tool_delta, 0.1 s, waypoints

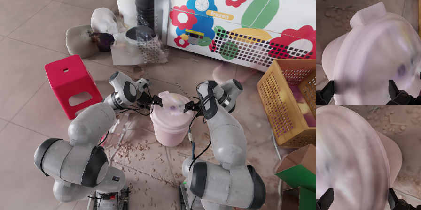R 210 954 554, -49 87 5, 87 49 -8, 89. L 7 949 591, 60 80 -1, 79 -60 -10, 89. Camera 1274, 1 84 54, 100 -2 0

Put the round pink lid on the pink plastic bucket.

R509486501505497497499 L491502504498496498499
